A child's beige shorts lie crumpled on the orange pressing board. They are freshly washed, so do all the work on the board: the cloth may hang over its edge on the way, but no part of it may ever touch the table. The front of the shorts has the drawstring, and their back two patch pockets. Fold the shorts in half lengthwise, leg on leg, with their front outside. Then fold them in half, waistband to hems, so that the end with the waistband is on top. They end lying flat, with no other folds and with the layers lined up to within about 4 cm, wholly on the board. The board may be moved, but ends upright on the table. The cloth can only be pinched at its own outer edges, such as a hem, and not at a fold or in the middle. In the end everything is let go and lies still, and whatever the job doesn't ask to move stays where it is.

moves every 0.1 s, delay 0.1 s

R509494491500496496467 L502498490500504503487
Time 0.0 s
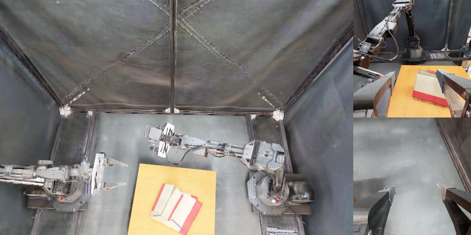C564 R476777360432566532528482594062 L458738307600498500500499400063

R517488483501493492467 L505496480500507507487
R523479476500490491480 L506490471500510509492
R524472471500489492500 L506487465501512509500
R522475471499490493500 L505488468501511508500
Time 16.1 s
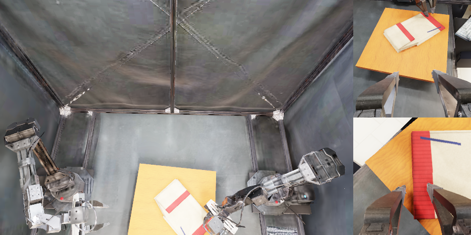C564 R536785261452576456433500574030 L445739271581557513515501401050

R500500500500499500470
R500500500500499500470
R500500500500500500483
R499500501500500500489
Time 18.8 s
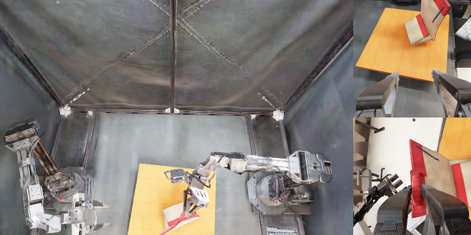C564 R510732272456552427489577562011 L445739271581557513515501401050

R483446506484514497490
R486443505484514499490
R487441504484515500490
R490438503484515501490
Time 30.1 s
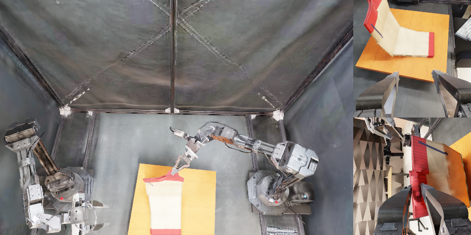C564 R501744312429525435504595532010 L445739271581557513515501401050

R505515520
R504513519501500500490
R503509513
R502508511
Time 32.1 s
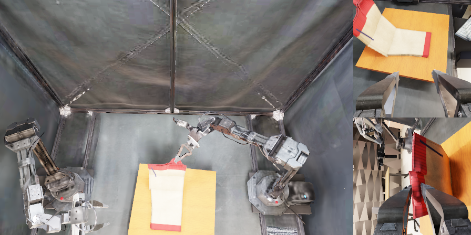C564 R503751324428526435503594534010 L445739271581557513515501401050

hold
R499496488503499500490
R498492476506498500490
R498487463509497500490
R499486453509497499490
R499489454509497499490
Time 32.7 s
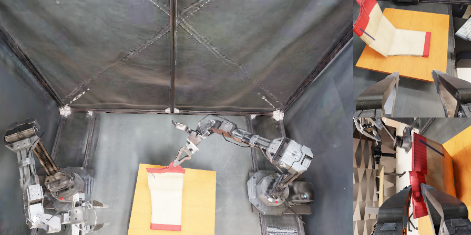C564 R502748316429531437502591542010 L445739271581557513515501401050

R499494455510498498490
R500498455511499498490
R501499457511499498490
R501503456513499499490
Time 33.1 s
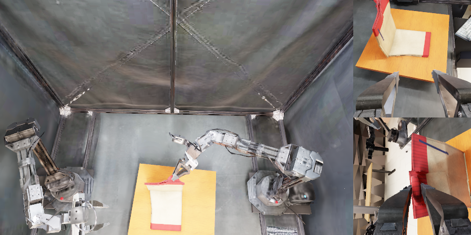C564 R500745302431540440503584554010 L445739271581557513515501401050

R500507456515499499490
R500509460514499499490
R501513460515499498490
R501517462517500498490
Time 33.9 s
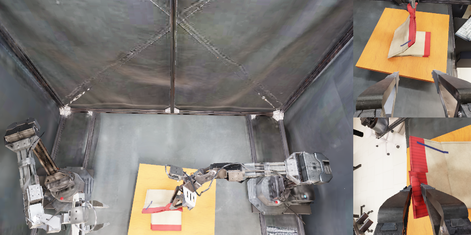C564 R499753279433562459506560580010 L445739271581557513515501401050

R501523474516498499490
R499529476519500499490
R499522481515499500490
R499522479516497501490
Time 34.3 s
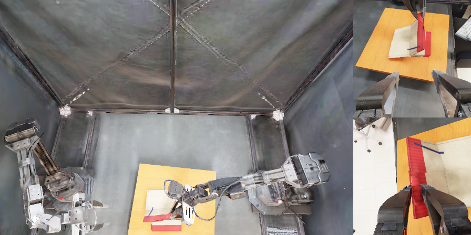C564 R499762270435570471507544590010 L445739271581557513515501401050

R497527482519499501490
R497530479521498501490
R498527478520496502490
R497519485516496502490
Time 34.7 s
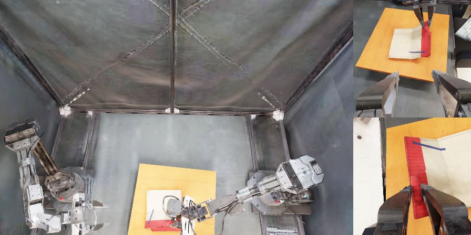C564 R499772266436576487509524597010 L445739271581557513515501401050

R497516490513497502490
R498514493511498501490
R499512493509498501490
R499506494506498501490
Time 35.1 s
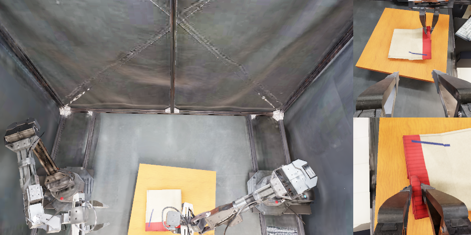C564 R499778265437578497508511599010 L445739271581557513515501401050

R499504494504498502490
R498505494504499502490
R499506493505499501490
R500506494504498501490
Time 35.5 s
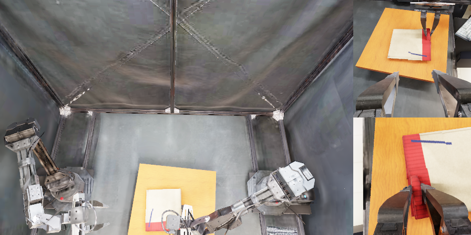C564 R499781265437578501508505600010 L445739271581557513515501401050

R499504494503498501490
R500505494504498501490
R500504494503499501490
R499501493
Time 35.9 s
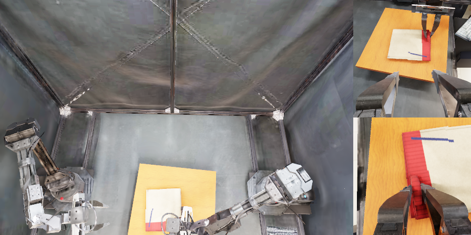C564 R499783264437578504507500600010 L445739271581557513515501401050

R499499494
R499499495
R500498494
R500498494
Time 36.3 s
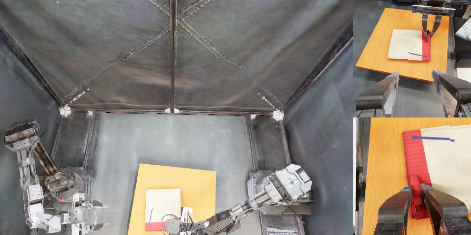C564 R498783264437578505508500600010 L445739271581557513515501401050

R500499495
R500499497
R500499497
hold
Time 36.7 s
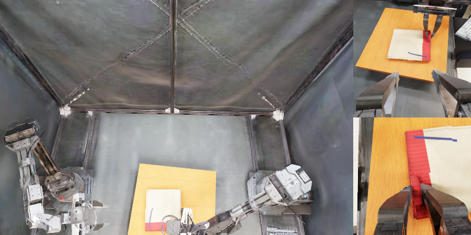C564 R499783263437577504507500600010 L445739271581557513515501401050

hold
hold
hold
hold
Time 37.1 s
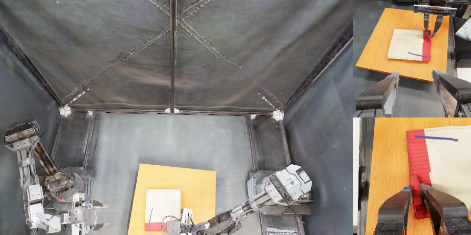C564 R499783263437577504507500600010 L445739271581557513515501401050

hold
hold
hold
hold
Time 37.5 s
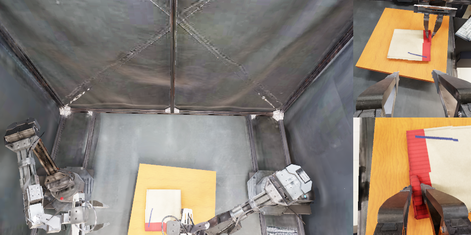C564 R499783263436577504507500600010 L445739271581557513515501401050

hold
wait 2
R500501501500500500527
R500500501500500500527
R500500500500500500521
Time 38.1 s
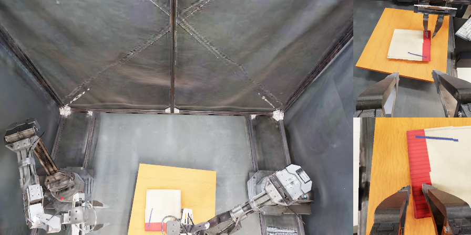C564 R499783263436577504507500600032 L445739271581557513515501401050

R500500501500500500505
hold
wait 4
R503490501
R506479501
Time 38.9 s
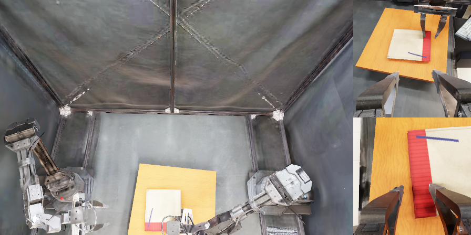C564 R499783263437577504506500600036 L445739271581557513515501401050

R517468502
R527461502
R536467502
R541477504
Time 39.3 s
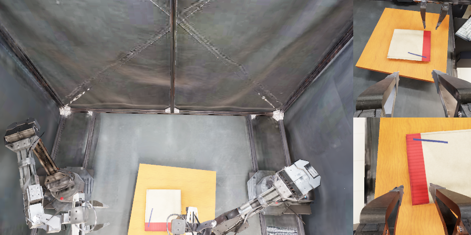C564 R506771263436577504507501600036 L445739271581557513515501401050

R534486504
R529490505
R527493505
R525494504
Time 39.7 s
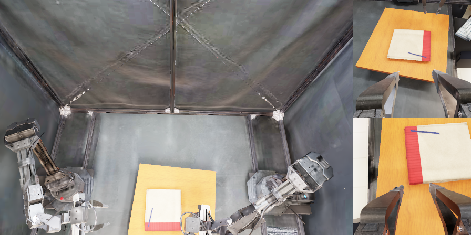C564 R516765265436576503506501600036 L445739271581557513515501401050

R521496503
R516499503
R514500503
R513501503
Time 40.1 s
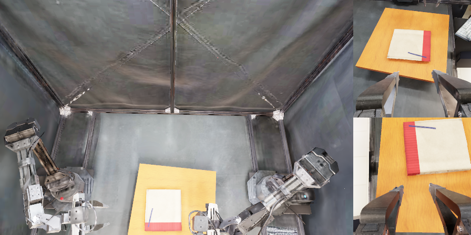C564 R521762265435576503506501600036 L445739271581557513515501401050

R512500503
R511501502
R511501502
R511502502
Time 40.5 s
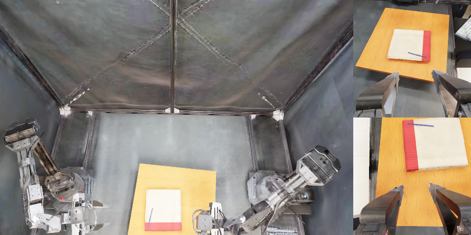C564 R524761265435576503506501600036 L445739271581557513515501401050

R509503502
R506505502
R504506502
R503506501
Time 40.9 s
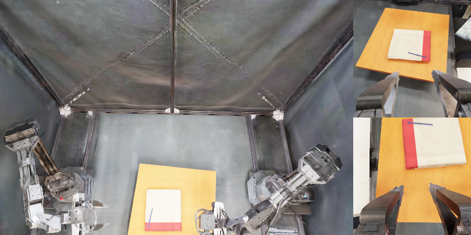C564 R525760266435576503506501600036 L445739271581557513515501401050

R503506501
R503506501
R503505500
R502504500
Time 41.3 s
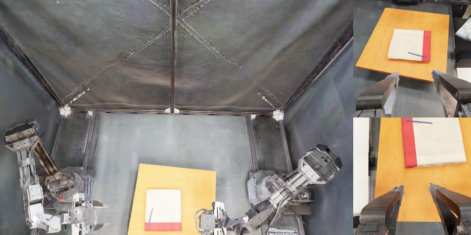C564 R526761266436577503506501600036 L445739271581557513515501401050

hold
hold
hold
hold
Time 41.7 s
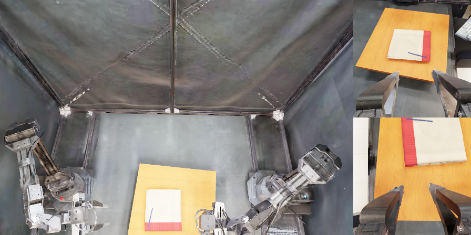C564 R526761266436577504506501600036 L445739271581557513515501401050

hold
hold
hold
hold
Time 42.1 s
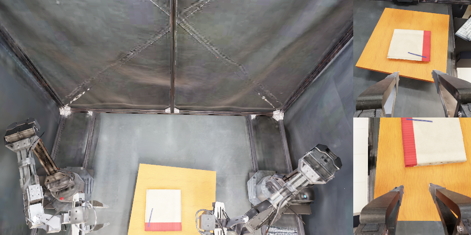C564 R526761266436577504506500600036 L445739271581557513515501401050

hold
hold
hold
hold
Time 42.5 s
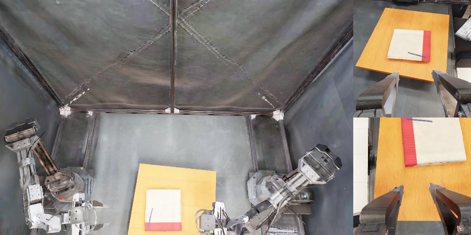C564 R526761266436577504506500600036 L445739271581557513515501401050

hold
hold
hold
hold
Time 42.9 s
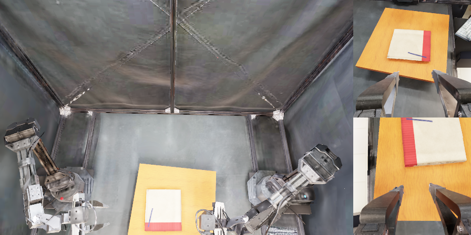C564 R526761266436577504506500600036 L445739271581557513515501401050

done
